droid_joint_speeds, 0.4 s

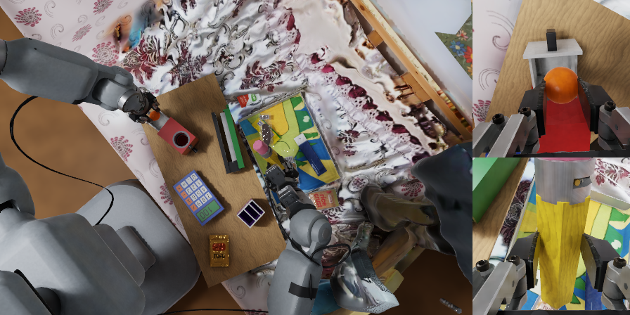R joints -11 45 -30 86 14 -18 -55, 547 -69 194, 23 60 -77, 97 -3 26, 36. L joints 107 45 -39 -118 115 -25 -21, 346 269 192, 4 -14 -99, 98 21 1, 27. Camera 438 -45 1390, 2 5 -100, 78 -63 -1

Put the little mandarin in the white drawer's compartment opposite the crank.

[0.00, 0.00, 0.00, 0.00, 0.00, 0.00, 0.00, 1.00, 0.02, 0.06, 0.00, 0.00, -0.06, 0.02, 0.02, 0.80]
